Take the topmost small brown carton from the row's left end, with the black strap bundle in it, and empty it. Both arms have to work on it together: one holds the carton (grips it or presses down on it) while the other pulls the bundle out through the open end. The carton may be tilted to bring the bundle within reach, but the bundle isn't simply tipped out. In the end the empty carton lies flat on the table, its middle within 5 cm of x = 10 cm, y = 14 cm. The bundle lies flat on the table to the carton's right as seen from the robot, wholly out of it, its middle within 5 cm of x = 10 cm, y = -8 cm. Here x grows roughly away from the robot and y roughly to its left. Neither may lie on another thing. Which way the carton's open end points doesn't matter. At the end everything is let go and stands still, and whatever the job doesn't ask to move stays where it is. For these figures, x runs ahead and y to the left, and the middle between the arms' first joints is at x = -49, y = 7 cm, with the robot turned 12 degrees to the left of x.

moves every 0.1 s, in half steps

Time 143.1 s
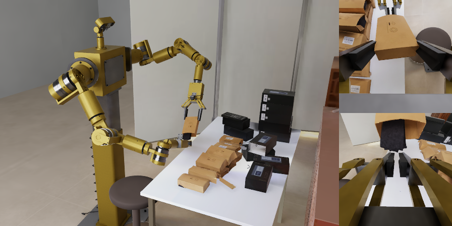C521 R528705674535539585594486468009e429665610 L534682699484586451411509545076e520584805

L497492493505500496500
L499498496
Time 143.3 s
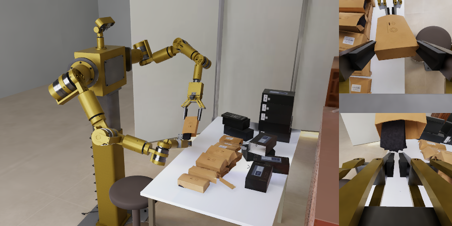C521 R528705674535539585594486468009e429665610 L534681698485587452411509545076e519583803

hold
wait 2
L503506503494502502500
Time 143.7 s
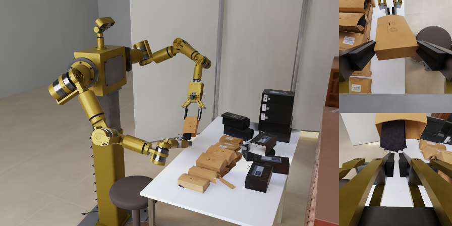C521 R528705674535539585594486468009e429665610 L534681698485586452411510545076e519583804

L504510505491502503500
L507520512482502509500
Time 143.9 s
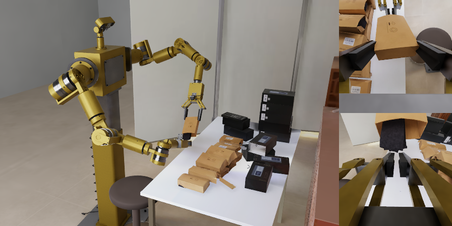C521 R528705674535539585594486468009e429665610 L534682698484585449411510545076e521584806

L511528517474504510500
L513534523473502512500
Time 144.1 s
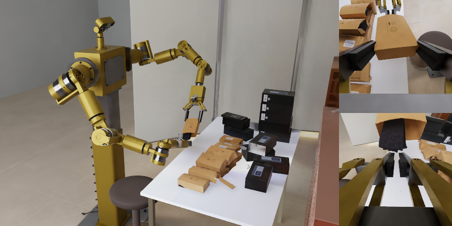C521 R528705674535539585594486468009e429665610 L535685700479577440413513547076e528591816

L511534519473502514500
L511536517473500514500
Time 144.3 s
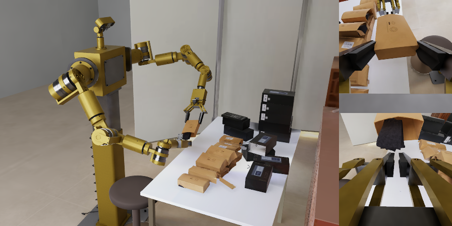C521 R528705674535539585594486468009e429665610 L536688701475569432413515547076e532600824

L508538516473500514500
R501502502501500502540 L507530512481500511500
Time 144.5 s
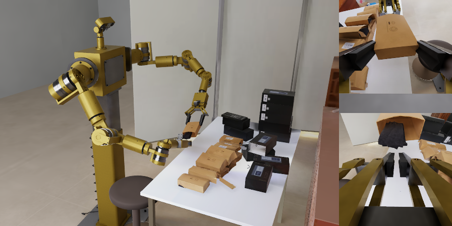C521 R528705674535539585594486468009e429665610 L537690702472563427413516547076e534608829

R501500502501500502540 L505526509488500509500
R500498500500500500540 L501512504494500502500
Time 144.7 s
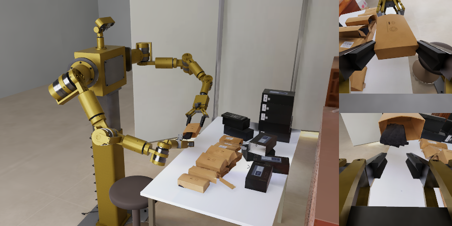C521 R528706675535539585594487467047e430665610 L537693703470558424413515546076e534614831

R500500500500500500540 L501506502
R500500500500500500528
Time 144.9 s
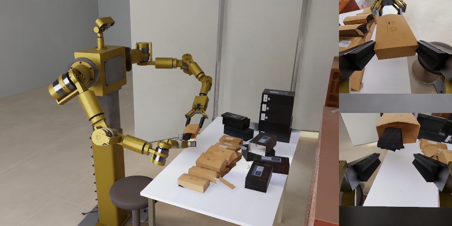C521 R528706675535539585594487468073e430665610 L536694703470558424413515546076e534615831

R500498500500500500513
hold
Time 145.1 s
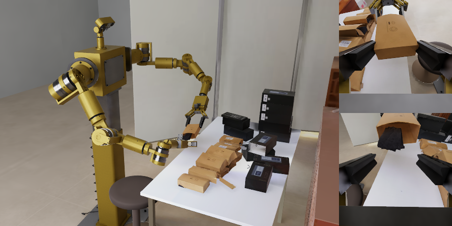C521 R528706675535539585594487467080e430665610 L537694703470558424413515546076e534615831

hold
hold
R496498501
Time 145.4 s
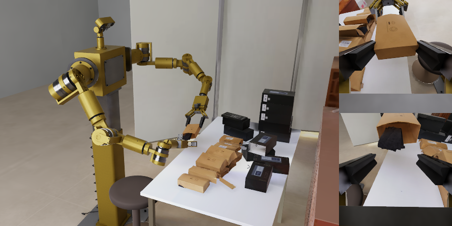C521 R528706675535539585594487467080e430665610 L537694703470558424413515546076e534615831

R493494505
R489488511
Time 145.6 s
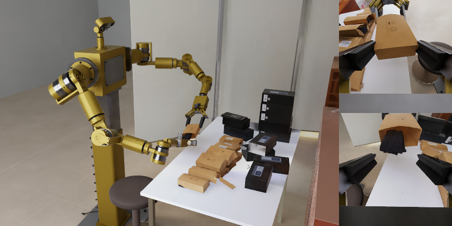C521 R527704676535539585594487468080e428666610 L537694703470558424413515546076e534615831

R488482513497500499500
R491480510497500499494
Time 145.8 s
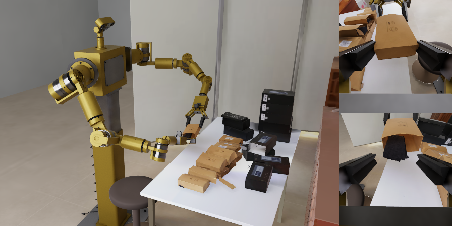C521 R526702677535539585594487467080e427667610 L537694703470558424413515546076e534615831

R495480508499500498494
R498486507499500498491
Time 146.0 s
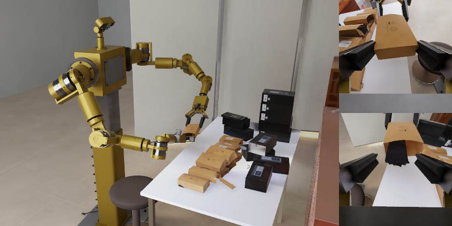C521 R526700678535539585594486468075e426668609 L537694703470558424413515546076e534615831

R500490504500498500495
R501494502500500500489
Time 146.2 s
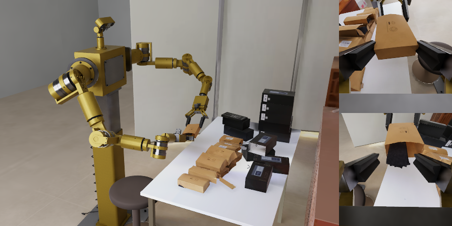C521 R525699679535539585594486468068e426668609 L537694703470558424413515546076e534615831

R502496499500500500489
R497502499500500500489
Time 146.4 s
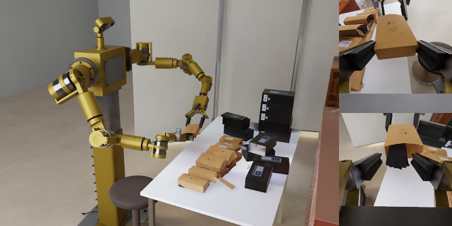C521 R525699679535539585594487468060e426668609 L537694703470558424413515546076e534615831

R502500499500500500489
R500498500500500500489
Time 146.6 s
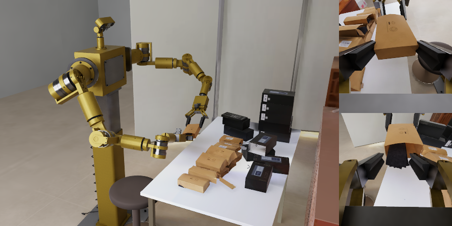C521 R525699679535539585594487468053e426668609 L537694703470558424413515546076e534615831

R498502501500500500489
R500502500500500500489
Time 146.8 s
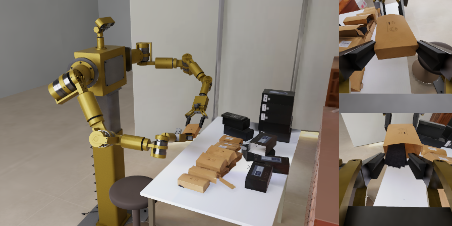C521 R526699679535539585594486468047e426668609 L536694703470558424413515546076e534615831

R502500499500500500489
R500500500500500500489
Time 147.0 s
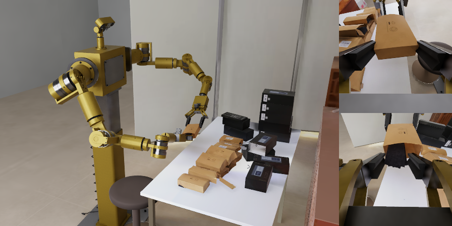C521 R526699679535539585594487468046e426668609 L536694703470558424413515546076e534615831

R500500500500500500494
R499500498500500500494
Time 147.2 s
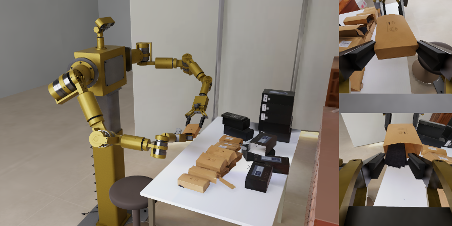C521 R526699679535539585594487468046e426668609 L536694703470558424413515546076e534615831

R500500500500500500494
R500500500500500500504
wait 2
R498500494
R497500491
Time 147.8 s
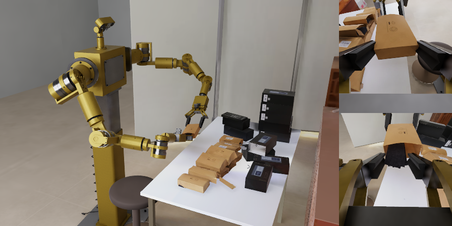C521 R525699678535539585594487468046e426668609 L536694703470558424413515547076e534615831

R494500479
R490502467
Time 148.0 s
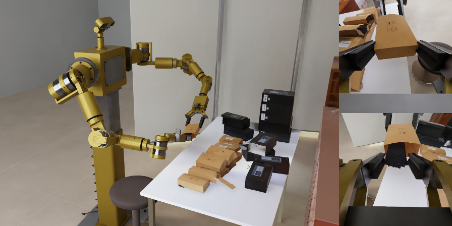C521 R524698676535539585594487468046e426667607 L536694703470558424413515546076e534615831

R486504456
R482504447
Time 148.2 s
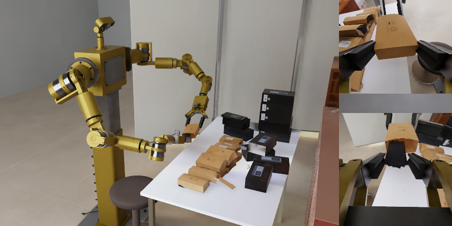C521 R523699671535539585594487468046e425667605 L536694703470558424413515547076e534615831

R482504441
R482506441
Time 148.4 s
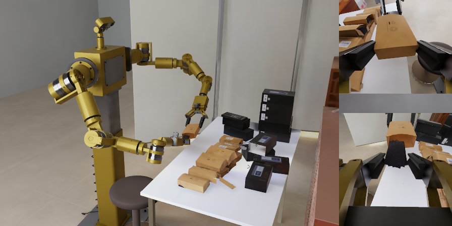C521 R521699667535539585594487468046e424666603 L536694703470558424413515547076e534615831

R488504455
R493504470
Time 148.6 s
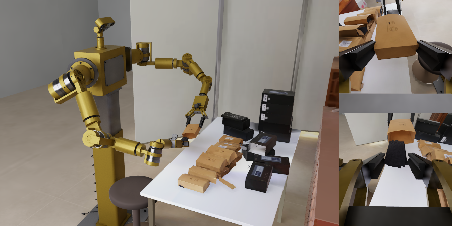C521 R520699662535539585594487468046e423666601 L537694703470558424413515546076e534615831

R497502486
hold
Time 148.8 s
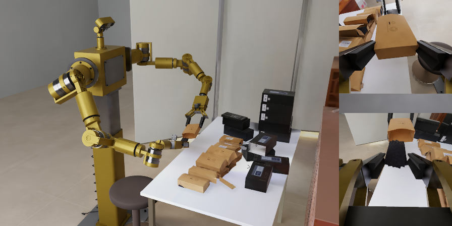C521 R519700660535539585594487468046e423665600 L537694703470558424413515546076e534615831

hold
hold
R499504492500506500500 L500508496499496503500
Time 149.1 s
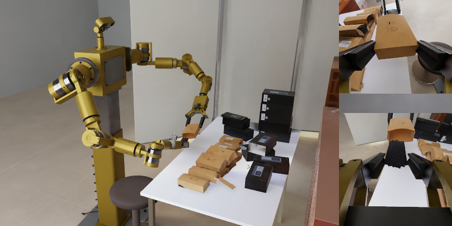C521 R519700660536539585593487467046e422666600 L537694703471558424412515545076e534615831

R497508486499510503500 L504516492500492504500
R486522475500518506500 L503530486498486507500
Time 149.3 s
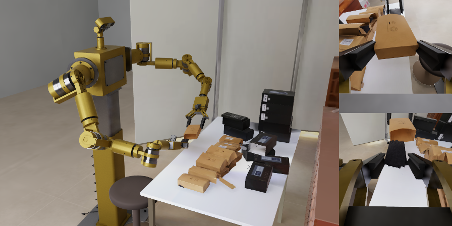C521 R519700659538540584593488464046e419667599 L538695702472557423411515543076e534616832

R484528463501526508500 L506540481496480508500
R474542454500530511500 L504558475496474512500
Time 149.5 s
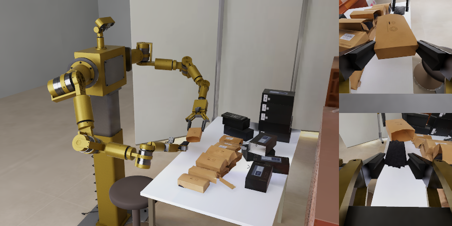C521 R518703653547540578587491452046e409673597 L540700699479555419406512533076e534622833

R474544448500534513500 L507570467495468515500
R471550445501538515500 L502570471495470515500
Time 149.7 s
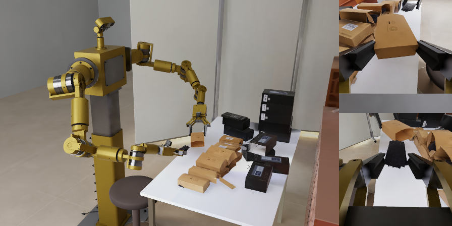C521 R517707647556542571580496440046e399677597 L543707696487552416402508520076e532629834

R468550444499540513500 L497568475497474514500
R468550448499536513500 L495556481497482510500
